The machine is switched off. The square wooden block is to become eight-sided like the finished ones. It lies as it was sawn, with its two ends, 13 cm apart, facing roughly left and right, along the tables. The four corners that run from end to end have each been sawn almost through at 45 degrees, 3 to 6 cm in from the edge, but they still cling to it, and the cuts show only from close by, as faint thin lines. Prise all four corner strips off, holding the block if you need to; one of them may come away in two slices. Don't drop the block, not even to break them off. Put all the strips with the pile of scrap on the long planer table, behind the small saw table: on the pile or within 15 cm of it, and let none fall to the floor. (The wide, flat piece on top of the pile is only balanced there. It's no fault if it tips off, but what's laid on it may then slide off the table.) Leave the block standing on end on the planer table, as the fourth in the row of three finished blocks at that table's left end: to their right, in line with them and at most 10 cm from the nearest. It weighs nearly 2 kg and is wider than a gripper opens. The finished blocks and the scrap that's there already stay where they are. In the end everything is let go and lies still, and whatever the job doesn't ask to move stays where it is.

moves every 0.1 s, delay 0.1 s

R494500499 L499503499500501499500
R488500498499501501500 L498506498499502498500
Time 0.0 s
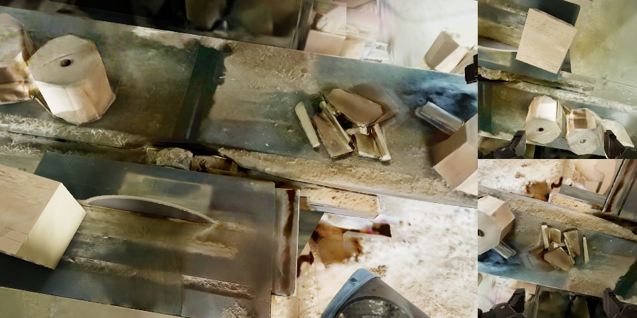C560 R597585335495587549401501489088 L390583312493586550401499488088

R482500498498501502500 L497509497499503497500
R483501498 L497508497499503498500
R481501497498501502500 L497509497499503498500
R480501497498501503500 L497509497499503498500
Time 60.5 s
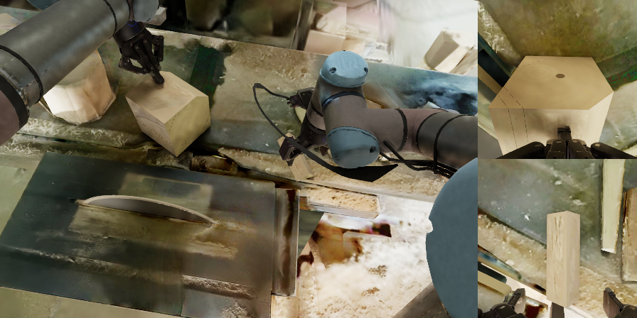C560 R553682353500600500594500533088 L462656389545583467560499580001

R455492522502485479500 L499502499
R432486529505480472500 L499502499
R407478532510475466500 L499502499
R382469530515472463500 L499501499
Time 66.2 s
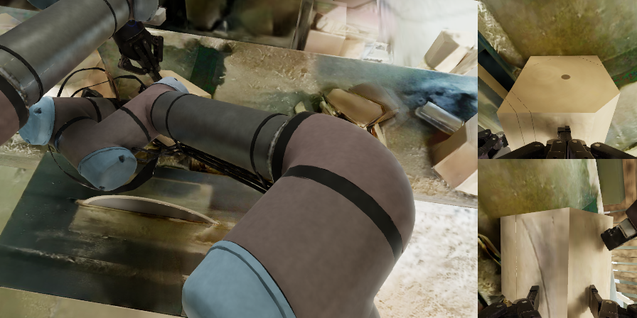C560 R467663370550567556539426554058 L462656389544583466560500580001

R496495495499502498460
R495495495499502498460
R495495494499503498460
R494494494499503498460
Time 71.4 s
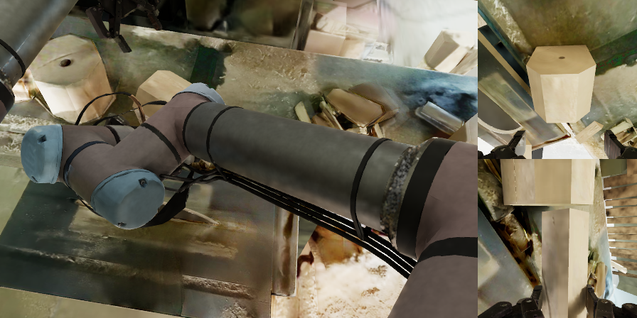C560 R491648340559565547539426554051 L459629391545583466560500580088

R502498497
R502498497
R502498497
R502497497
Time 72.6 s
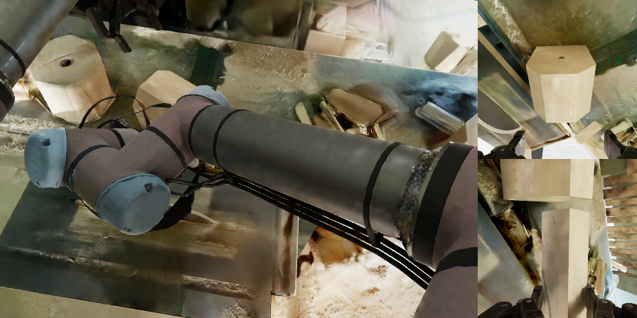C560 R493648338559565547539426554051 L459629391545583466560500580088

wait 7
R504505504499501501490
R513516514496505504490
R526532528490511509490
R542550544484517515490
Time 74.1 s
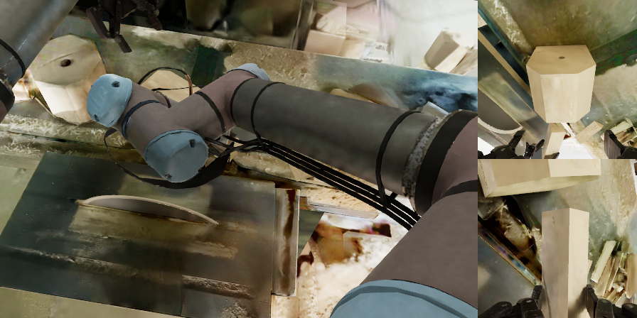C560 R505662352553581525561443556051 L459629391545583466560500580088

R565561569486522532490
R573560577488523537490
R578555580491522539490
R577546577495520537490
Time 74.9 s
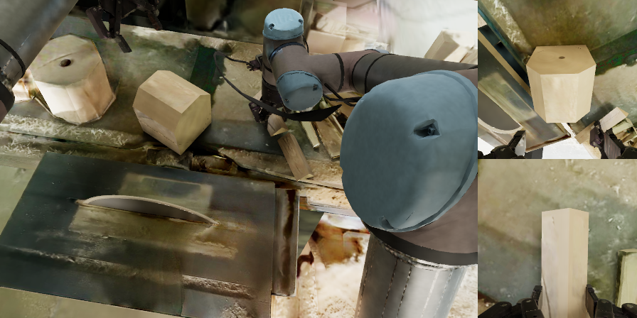C560 R537686384506600499593494536051 L459629391545583466560500580088

R513506510501502505490
R506504504
R503503502
R502502500
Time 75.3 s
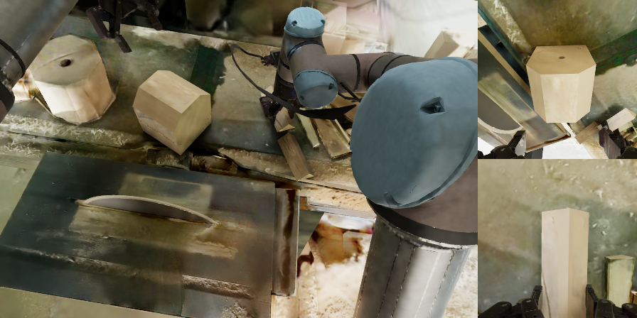C560 R541687388500600500594500533051 L459629391545583466560500580088

R501502500
hold
hold
hold
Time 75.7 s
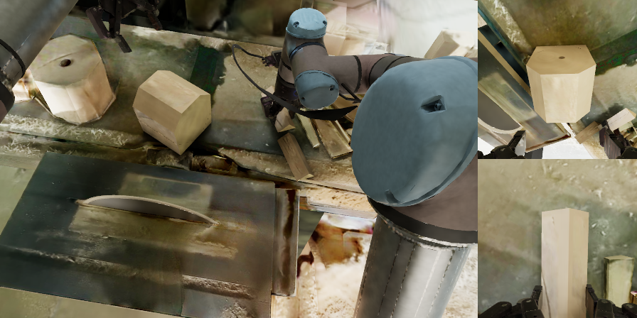C560 R541687388500600501594500533051 L459629391545583466560500580088

hold
R500503500 L501503498507503500500
R500506500 L502506495514505499500
R500509500 L503508491519507499500
R500511500 L505510488522507498500
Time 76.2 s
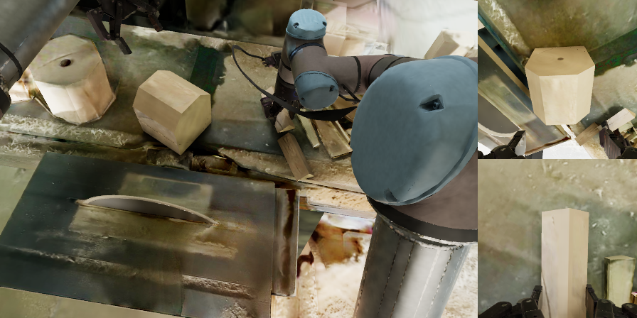C560 R541688388500600500594500533051 L459630391544584469562497579088

R500513500 L505512486522507498500
R500514500 L506512485521507498500
R500513500 L506513485520507499500
R500512500 L506513485519507499500
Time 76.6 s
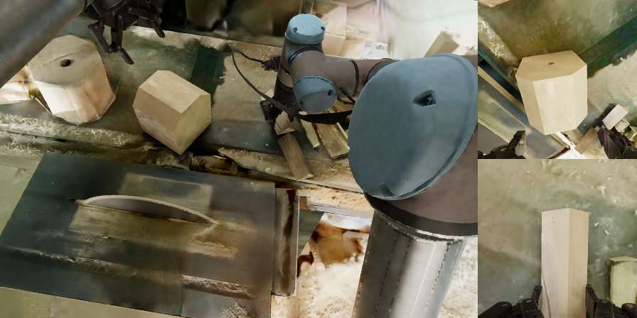C560 R541691388500600500594500533051 L460633388544588482566482573088

R500510500 L506513485518506499500
R500509500 L506513485518506499500
R500507500 L507513485517506499500
R500505500 L507514485517506499500
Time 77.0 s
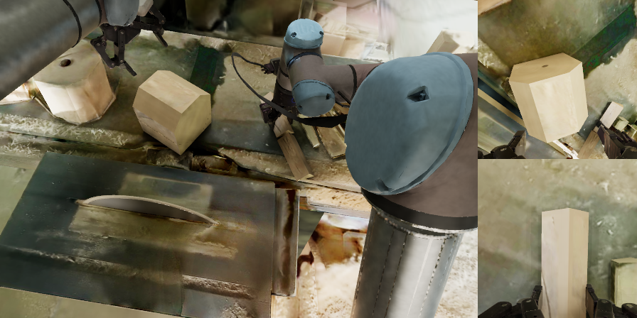C560 R541694388500600500594500533051 L461637385544590493569471566088

R500503500 L507514485516506499500
L507514485516505499500
R500501500500500500518 L507514485516505499500
R500500500500500500518 L507514485516505499500
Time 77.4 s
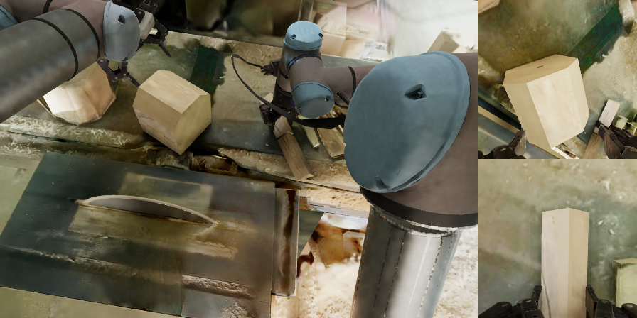C560 R541695388500600500594500533051 L463640381545589503572462558088

R500496500500500500518 L507514485515505499500
R500492500500500500518 L507514485515505499500
R500486500500500500536 L506511487512504499500
R500480500500500500519 L505509490510504499500
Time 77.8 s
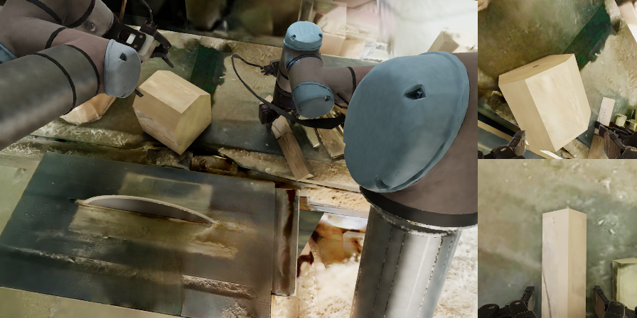C560 R541695388500600500594500533069 L465644378546588513574455550088

R500476501500500500519 L503507492508503499500
R500474501500500500519 L503505494507502499500
R500473501500500500507 L503505495506502499500
R500474501 L503504495505502500500
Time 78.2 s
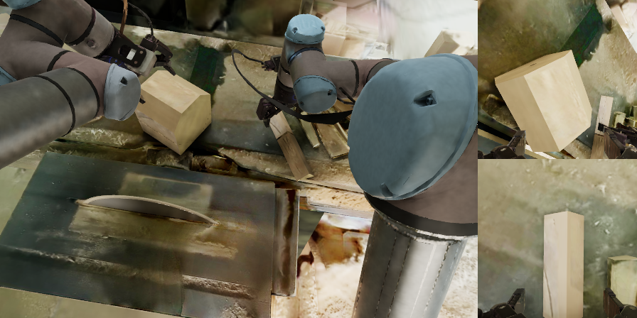C560 R541690388500600500594500533088 L466646375547587518575451544088

R500476501 L504507493507503500500
R500478501 L505509491509503500500
R500484501 L506512489511504499500
R500488501 L506513488512504499500
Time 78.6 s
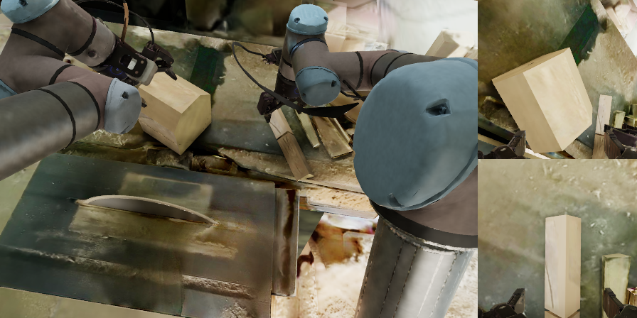C560 R541685388500600500594500533088 L467648374547585522576448540088

R500492501 L507514487513504499500
R500495501 L507514487513504499500
R500496501 L507515487513505499500
R500497501 L507515487513505499500
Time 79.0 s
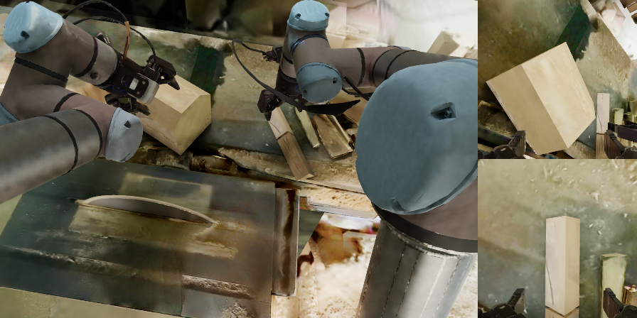C560 R541683388500600500594500533088 L468651371549583529576444532088

R500497501 L507515487513505499500
L508516487513504499500
L508517488512504499500
L508517488512504499500
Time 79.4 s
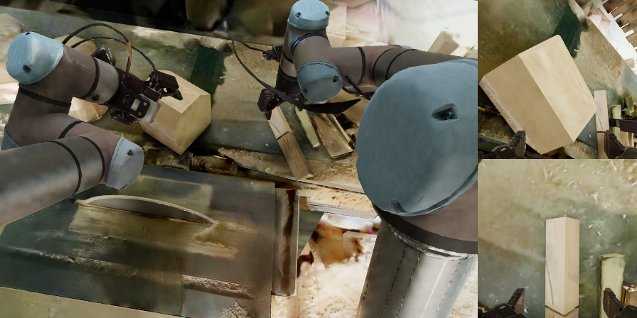C560 R541682388500600500594500533088 L470655368551579536577440523088

L508518489511504499500
L508518489511504500500
L506514492508503500500
L506513493507502500500
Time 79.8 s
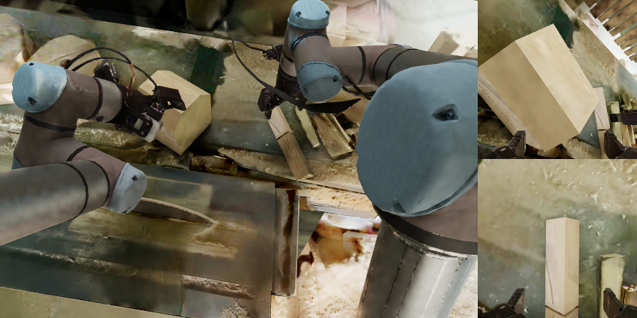C560 R541682388500600500594500533088 L472659365552575541577438514088

L506513493506502500500
L505512494506502500500
L505512495505502500500
L505512495504501500500
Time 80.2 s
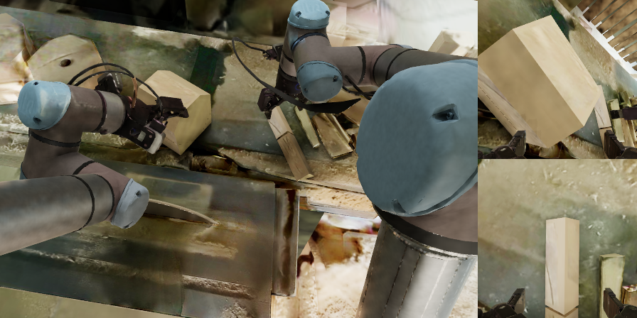C560 R541682388500600500594500533088 L473662364553572544577437510088

L505511496
L505511496
L504510497
L504509498
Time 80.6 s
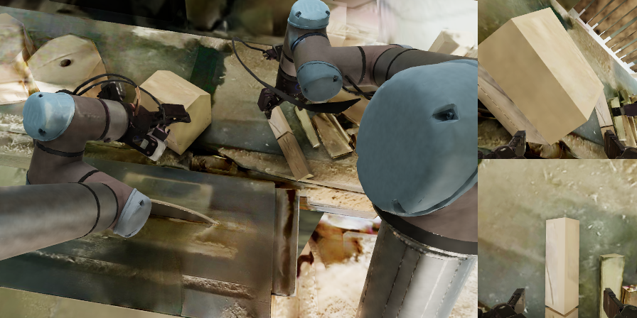C560 R541682388500600500594500533088 L474664363554571546577437507088

L503508498
L503508499
L503507499
L503507499
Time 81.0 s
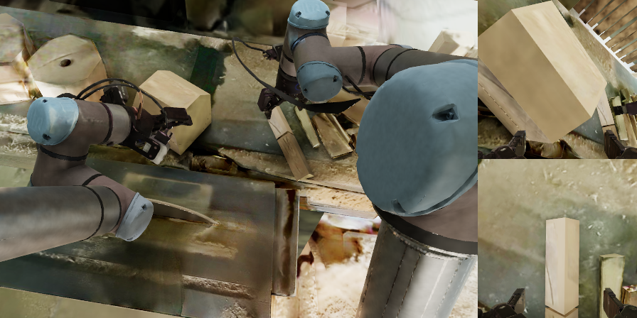C560 R541682388500600500594500533088 L475666362554571546577437507088

L503506499
L502505499
L502505500
L502505500
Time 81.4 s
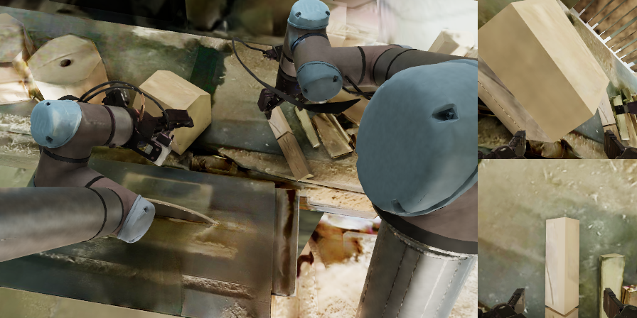C560 R541682388500600500594500533088 L476667362554571546577437507088

L502505500
L502505501
L502504501
L502504501
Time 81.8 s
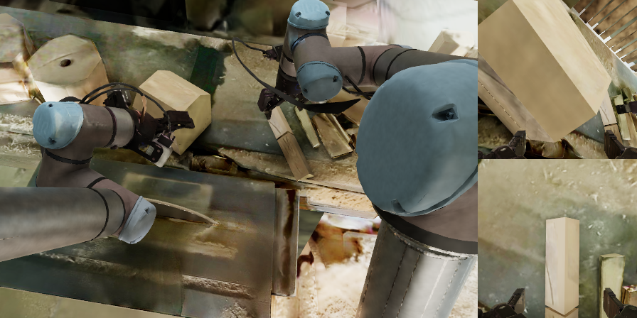C560 R541682388500600500594500533088 L476668362553571546577437507088

L502504501
L502504501
L502504501
L502503501
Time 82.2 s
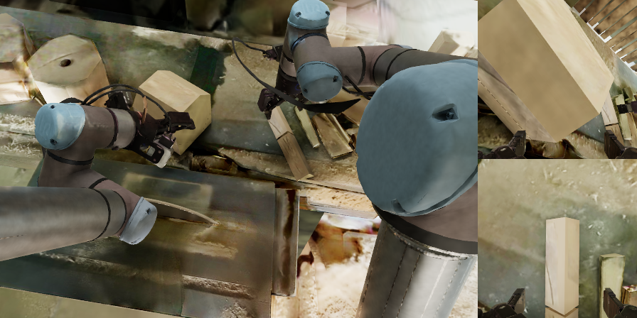C560 R541682388500600500594500533088 L476669362553571546577437507088

L502502501
L501501501
hold
hold
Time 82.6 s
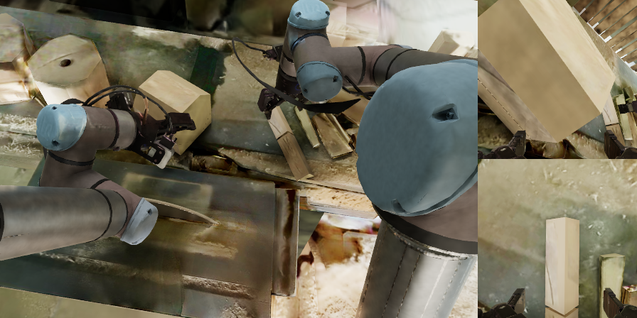C560 R541682388500600500594500533088 L477670362553571546577437507088

hold
R498501500499499500500
R493501500498496502500
R486502499496490504500
R476502499493483508500
R466502498491476511500
R458502497489470515500
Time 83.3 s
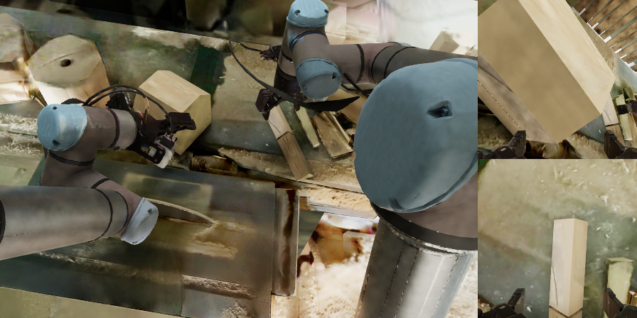C560 R538683388497600497592504540088 L477670362553571546577437507088

R450500496488465518500
R444498495488461522500
R439495494488459525500
R436491493489458528500
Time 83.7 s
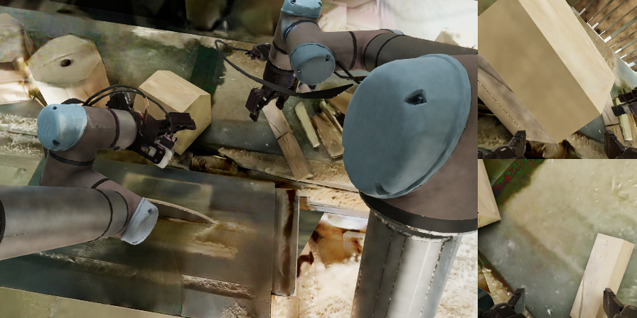C560 R527683387486598485576521562088 L477670362553571546577437507088

R435487492491459530500
R435484492492460532500
R437481492494463533500
R440479493496466533500
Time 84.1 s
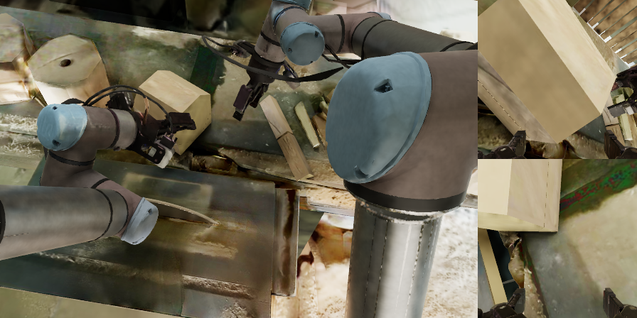C560 R512681385471590469543542580088 L477670362553571546577437507088

R445478494497470532500
R450479496498474530500
R457481497499479526500
R465483498500484522500
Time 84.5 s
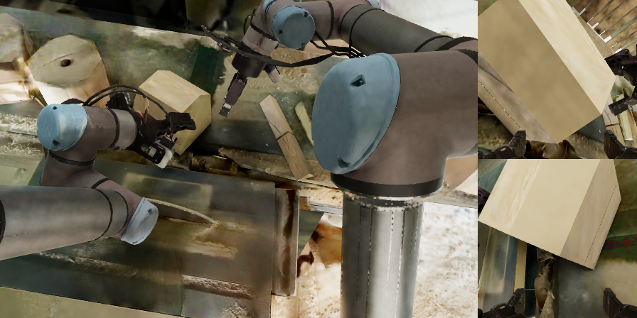C560 R499676384458580456509551585088 L477670362553571546577437507088

R475487499500489516500
R483492499500493511500
R490495500500496506500
R494498500500498503500
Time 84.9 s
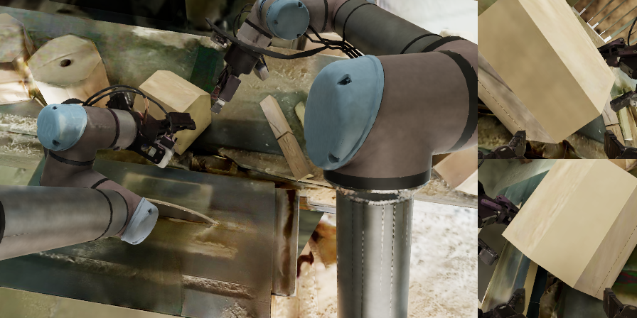C560 R492672383452573451492552585088 L477670362553571546577437507088

R497499500
hold
hold
hold
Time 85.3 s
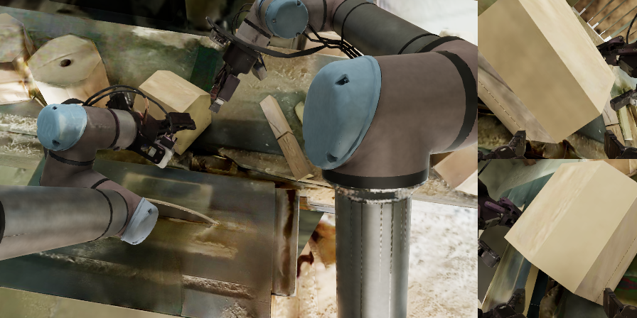C560 R491672383451572451490551585088 L477670362553571546577437507088

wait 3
R498503498 L502503502500501500500
R495506496 L503506504
R492509494 L504508506
R491511492 L505510507
R492509493 L504508506
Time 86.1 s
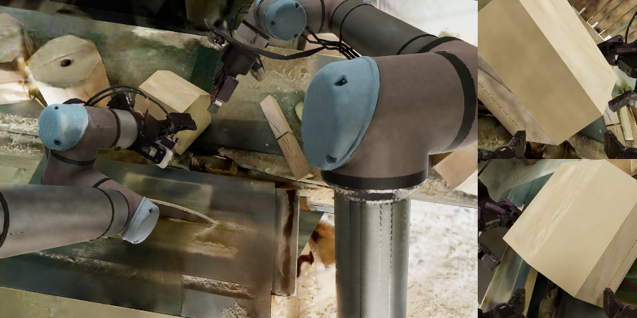C560 R490673383451572451490551585088 L477671363554571546577437507088

R494508495 L503507504
R496506496 L502505503
R497504497 L502503502
R498503498 L502502502
